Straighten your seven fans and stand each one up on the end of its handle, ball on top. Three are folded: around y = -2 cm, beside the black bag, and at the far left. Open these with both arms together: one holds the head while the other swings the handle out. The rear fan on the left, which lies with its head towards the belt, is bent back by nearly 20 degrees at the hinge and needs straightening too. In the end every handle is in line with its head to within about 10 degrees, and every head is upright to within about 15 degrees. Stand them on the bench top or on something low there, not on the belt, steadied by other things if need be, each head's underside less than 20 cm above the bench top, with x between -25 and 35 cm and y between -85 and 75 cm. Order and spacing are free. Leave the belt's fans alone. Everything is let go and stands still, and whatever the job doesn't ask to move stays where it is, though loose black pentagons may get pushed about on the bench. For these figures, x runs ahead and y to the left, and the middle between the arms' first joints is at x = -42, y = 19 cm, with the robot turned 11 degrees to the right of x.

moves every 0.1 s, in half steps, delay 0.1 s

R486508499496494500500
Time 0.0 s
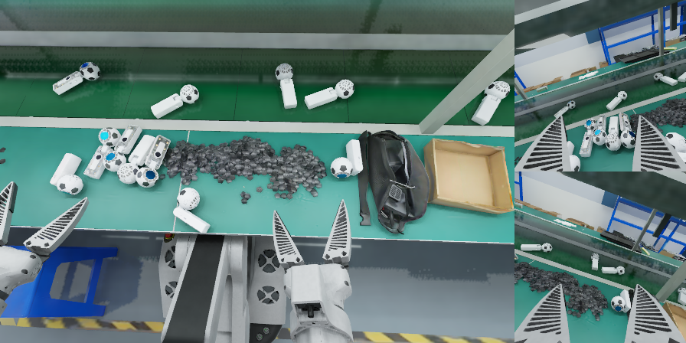C567 R523626284505537593595469507119e490590124 L395621293507532594594529483119e332565154

R474518499494490500500
R448536499488480501484
R426554496480472501484
R414562494478466499480
R406560499480464497487
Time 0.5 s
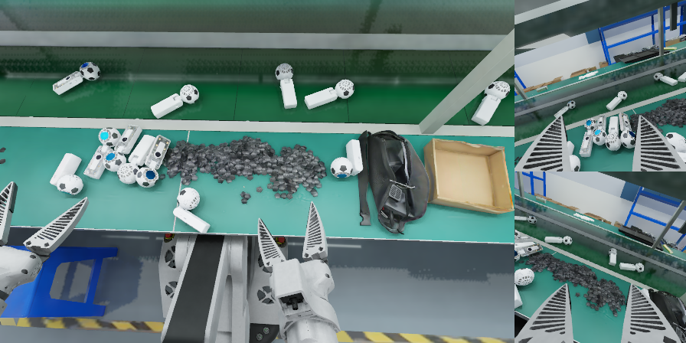C567 R510635283489547588592472526097e498595126 L395621293507532594594529483119e332565154

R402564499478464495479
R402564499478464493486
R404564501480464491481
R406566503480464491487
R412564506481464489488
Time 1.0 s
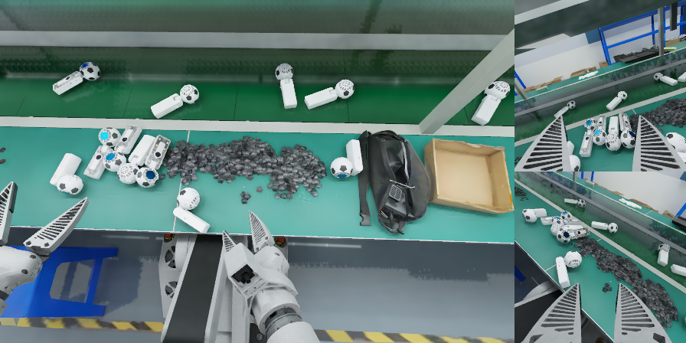C567 R483652281465564568577478560061e518612141 L395621293507532594594529483119e332565154

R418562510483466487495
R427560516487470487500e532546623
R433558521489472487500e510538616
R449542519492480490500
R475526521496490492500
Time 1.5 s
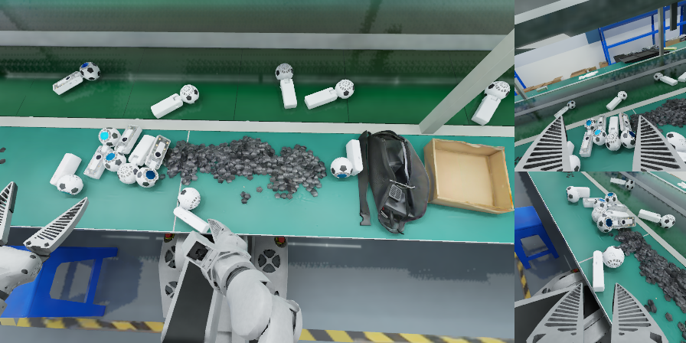C567 R460669281455577546554483582052e529624169 L395621293507532594594529483119e332565154

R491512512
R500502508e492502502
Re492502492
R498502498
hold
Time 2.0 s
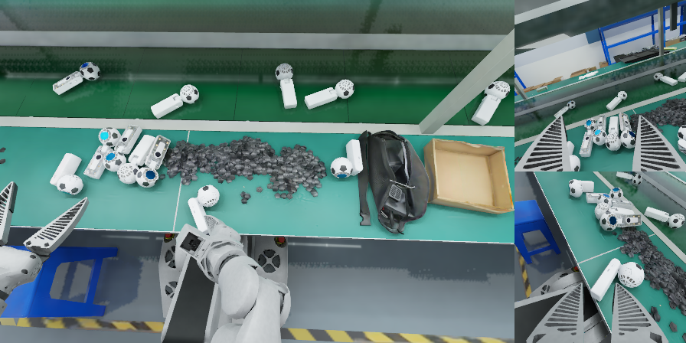C567 R458671283456579543551482584052e529626176 L395621293507532594594529483119e332565154

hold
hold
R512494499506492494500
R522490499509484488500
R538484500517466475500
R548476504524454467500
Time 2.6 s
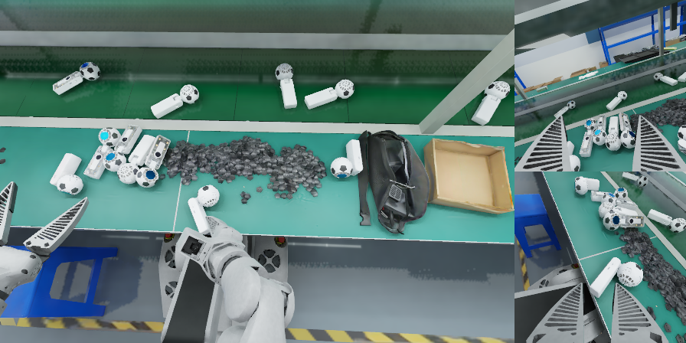C567 R461671282457579543542476587052e534623177 L395621293507532594594529483119e332565154

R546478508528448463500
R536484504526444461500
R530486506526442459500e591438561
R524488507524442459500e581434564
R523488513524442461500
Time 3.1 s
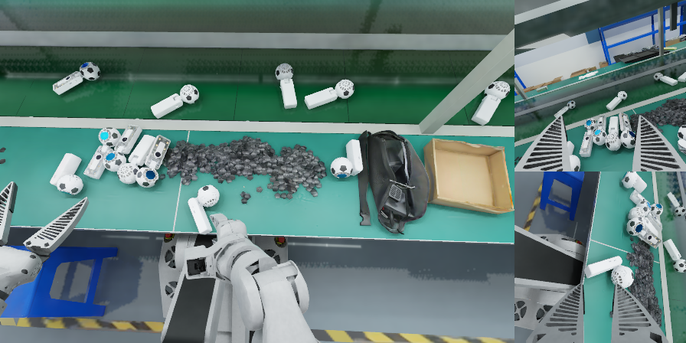C567 R469667282463583541486451586052e556612187 L395621293507532594594529483119e332565154

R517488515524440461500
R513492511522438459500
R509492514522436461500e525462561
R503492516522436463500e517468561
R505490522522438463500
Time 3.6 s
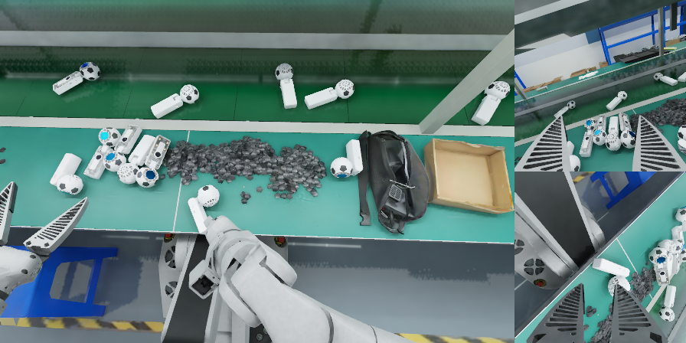C567 R470666282469587538429453552052e566602201 L395621293507532594594529483119e332565154

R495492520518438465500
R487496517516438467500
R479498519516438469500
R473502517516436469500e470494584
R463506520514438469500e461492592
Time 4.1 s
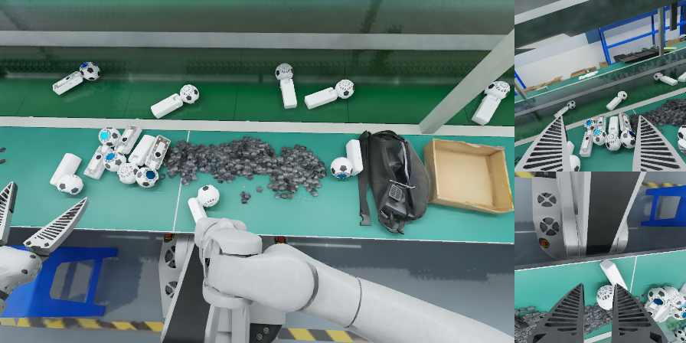C567 R467668283476591534403476497052e562601217 L395621293507532594594529483119e332565154

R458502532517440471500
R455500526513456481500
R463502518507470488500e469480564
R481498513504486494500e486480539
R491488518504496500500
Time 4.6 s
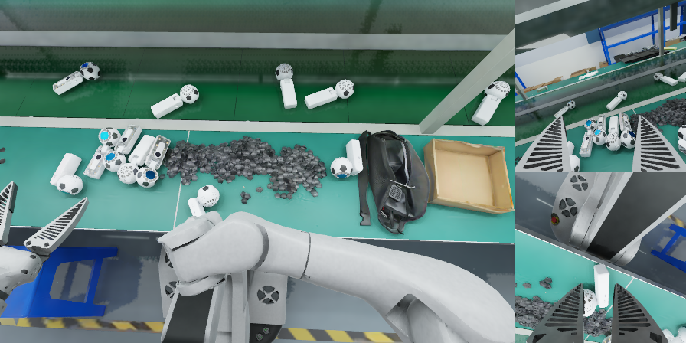C567 R459671285480593532409495458052e553599234 L395621293507532594594529483119e332565154

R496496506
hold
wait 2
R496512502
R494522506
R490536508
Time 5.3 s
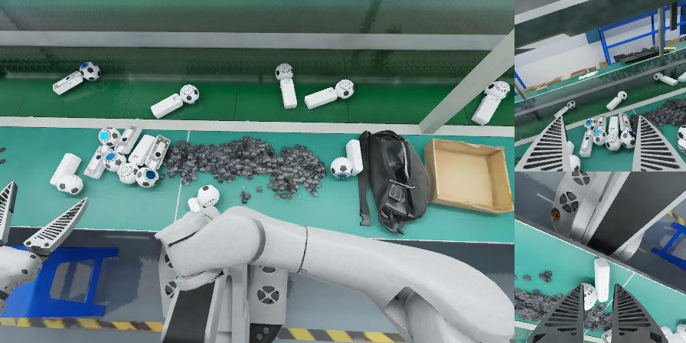C567 R458671288480592533410496457052e553598236 L395621293507532594594529483119e333565154

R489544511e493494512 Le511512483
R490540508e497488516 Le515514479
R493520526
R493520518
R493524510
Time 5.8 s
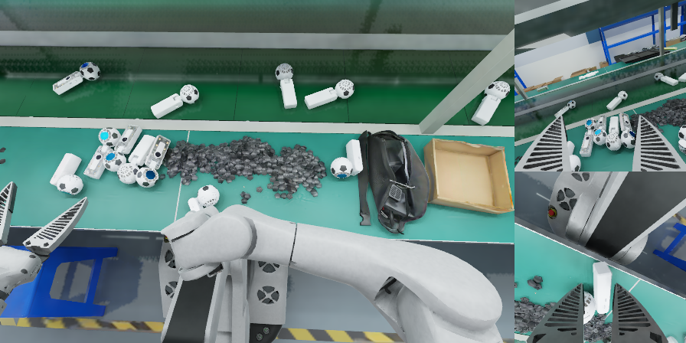C567 R456681291480592533410496456052e551598238 L394621293507532594594528484119e334566151

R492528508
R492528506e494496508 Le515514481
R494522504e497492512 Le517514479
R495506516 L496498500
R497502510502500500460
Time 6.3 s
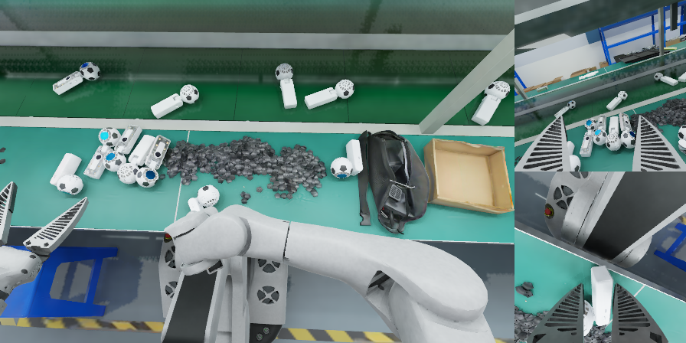C567 R455687292480593532410496456052e549598239 L395621293507532594594529484119e336568149

R496502504500500500460
R500500504500500500468
R500502502500500500470
R502502500500500500470
R502502500500500500470
